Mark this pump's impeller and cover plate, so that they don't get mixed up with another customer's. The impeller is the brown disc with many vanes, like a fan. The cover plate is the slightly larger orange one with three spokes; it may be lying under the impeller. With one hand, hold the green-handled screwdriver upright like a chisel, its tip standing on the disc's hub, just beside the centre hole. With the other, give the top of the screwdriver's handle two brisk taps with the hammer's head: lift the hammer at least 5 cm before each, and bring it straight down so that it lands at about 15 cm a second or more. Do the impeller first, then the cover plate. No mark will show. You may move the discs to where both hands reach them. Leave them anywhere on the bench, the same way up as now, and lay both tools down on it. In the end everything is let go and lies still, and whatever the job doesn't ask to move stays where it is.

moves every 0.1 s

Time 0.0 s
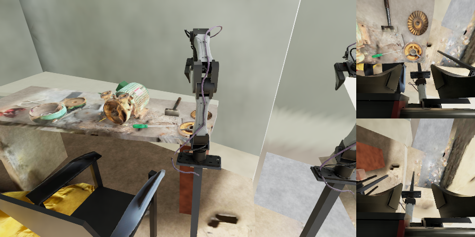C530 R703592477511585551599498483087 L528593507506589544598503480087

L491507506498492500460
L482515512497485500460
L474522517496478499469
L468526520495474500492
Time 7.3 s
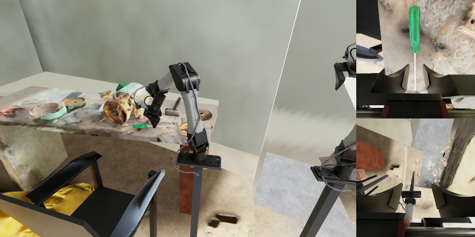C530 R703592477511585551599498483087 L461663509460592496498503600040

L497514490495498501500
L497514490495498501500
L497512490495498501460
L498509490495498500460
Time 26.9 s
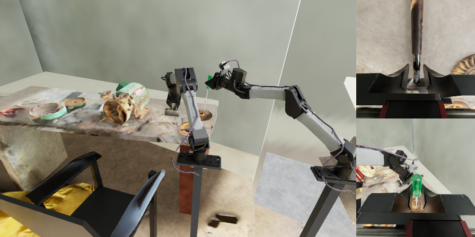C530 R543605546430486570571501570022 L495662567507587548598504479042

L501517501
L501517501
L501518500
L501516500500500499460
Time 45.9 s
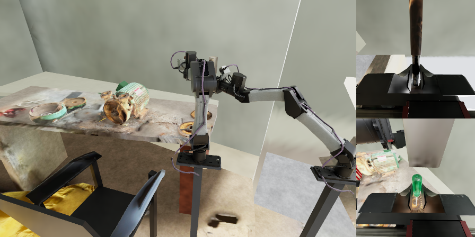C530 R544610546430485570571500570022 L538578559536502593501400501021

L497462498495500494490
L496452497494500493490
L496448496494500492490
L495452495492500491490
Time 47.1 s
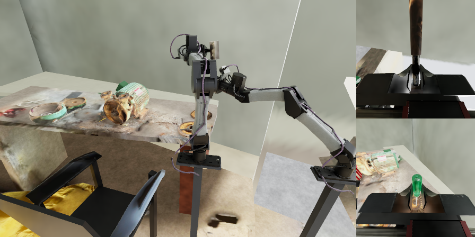C530 R544610546430485570571500570022 L538564557536511593490402516021

L495551504497500497490
L495537501503501498490
L496526500513501503490
L496523500520501508490
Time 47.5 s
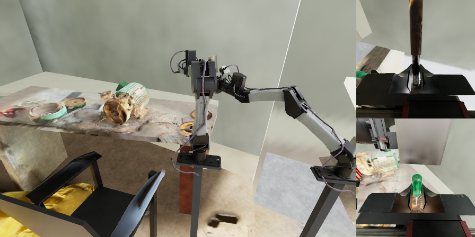C530 R544610546430485570571500570022 L538584557536515592490403520021

L496523500525501513490
L496524501528501516490
L495527503529501518490
L495541506527501519490
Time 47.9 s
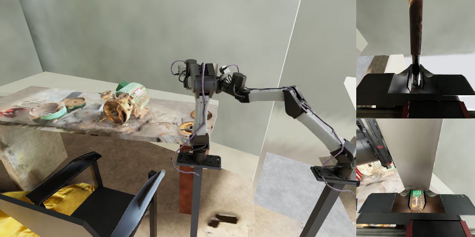C530 R544611546431485570571501570022 L539585554537491593501401490021

L494533509509500510490
L492525511489499501490
R498501498 L489517515473498494490
R498501498 L489504515467498489490
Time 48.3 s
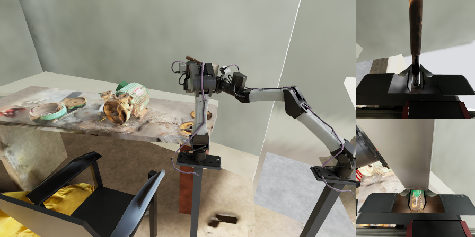C530 R545611547431485571571502570022 L540584555539488591504401486021

R498501498 L489487512467498485490
L490471507470498482490
L490461504479497486490
L491458502485497490490
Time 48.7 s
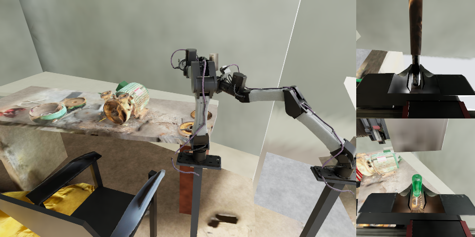C530 R545611547431485571571502570022 L539573557538503592493400507021

L492462502489498493490
L492465503490498495490
L493479503491499496490
L493493504492499496490
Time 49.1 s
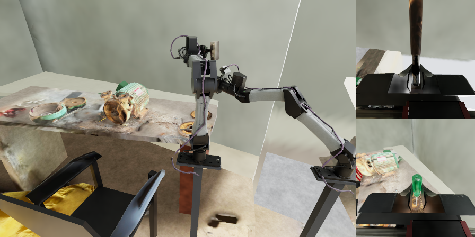C530 R545611547431485571571502570022 L539559556538504593491401508021

L493522505492499496490
L493544506491499497490
L493556506492499497490
L493559506494499497490
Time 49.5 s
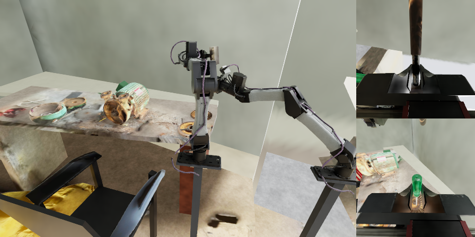C530 R545611547431485571571501570022 L539571556537510592490402515021

L493551505504499502490
L493540504514499508490
L494532504522500513490
L495529505527501516490
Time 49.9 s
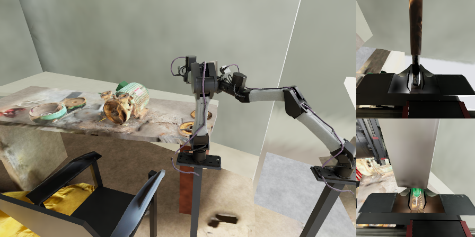C530 R545610547431485571571501570022 L539587555536507593495401510021

L494532507528501518490
L494540508527500519490
L493532509509499510490
L491524511490498501490
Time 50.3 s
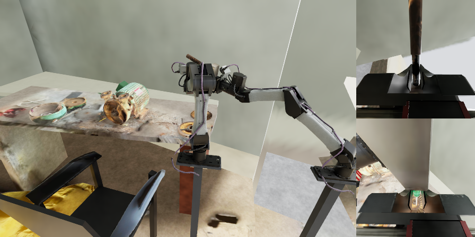C530 R545611547431485571571501570022 L540583553540480590505403476021

L489517515474497493490
L489503515467498488490
L489487513466498485490
L489470509470497482490
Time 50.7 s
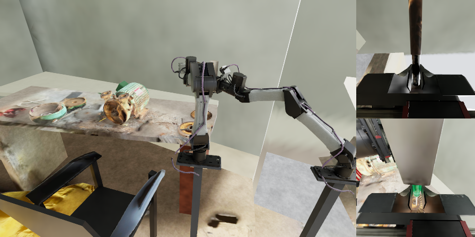C530 R545611547431485571571501570022 L540582556539499592498400500021

R500485500503500503490 L490460505479497486490
R500469500507500506490 L491460502485497490490
R501454499510500509490 L492463502488498493490
R502439498512500513490 L493465502490498495490
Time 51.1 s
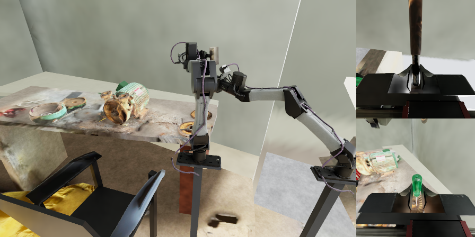C530 R545608547431485571572499570022 L539566557538505593491401508021

R502443498511500514490 L493479502491499496490
R502452498510500512490 L493493503492499496490
R502463497508499511490 L494507505492499497490
R501466497507499510490 L493512506491499497490
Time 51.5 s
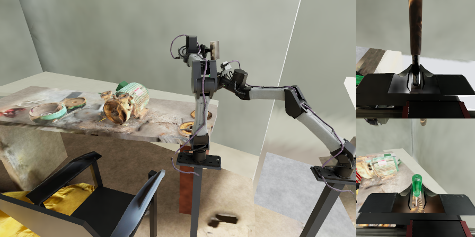C530 R545604547431481570572498570022 L539560556537506593490401511021

R502467497507499510490 L493509506493499497490
R502466498507500510490 L494505506495499497490
R502467498507500510490 L494502505497499497490
R502467498507500510490 L494501505497499497490
